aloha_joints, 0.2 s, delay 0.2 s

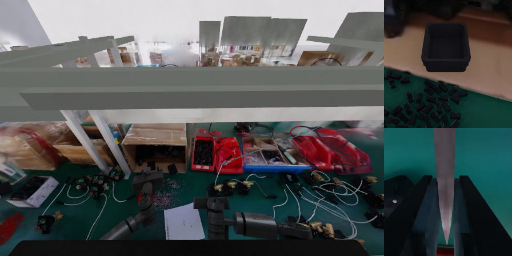R joints 125 -101 5 77 9 -89 86, 366 -87 61, 42 -1 -91, 2 100 -1, 7. L joints -89 -105 129 -71 73 57 -82, 530 248 87, 84 22 -50, 26 -97 1, 82. Torso joints 59. Base. Camera 71 -2 787, 78 0 -62, 0 -100 0
[-1.547, -1.841, 2.251, -1.244, 1.280, 0.987, -1.433, 1.00, 2.174, -1.759, 0.091, 1.340, 0.151, -1.558, 1.493, 0.09, 0.059, 0.000, 0.000, 0.000]

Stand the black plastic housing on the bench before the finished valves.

[-1.710, -1.745, 2.356, -1.022, 1.176, 0.990, -1.639, 1.00, 2.174, -1.759, 0.091, 1.340, 0.151, -1.558, 1.494, 0.05, 0.059, 0.000, 0.000, 0.000]
